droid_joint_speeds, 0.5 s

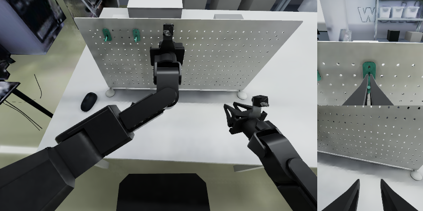R joints 19 28 11 -117 -23 -8 21, 461 -230 192, 91 22 -35, 23 -97 -1, 34. L joints 32 -4 -59 89 10 58 -23, 650 -5 321, 100 -2 0, -2 -100 1, 3. Torso joints 23. Base. Camera 216 24 622, 50 0 -86, -1 -100 0

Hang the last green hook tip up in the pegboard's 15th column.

[0.00, 0.00, 0.00, 0.00, 0.00, 0.00, 0.00, 0.66, -0.01, 0.01, -0.01, 0.00, -0.02, 0.00, -0.04, 0.80, 0.000, 0.000, 0.000, -0.002]
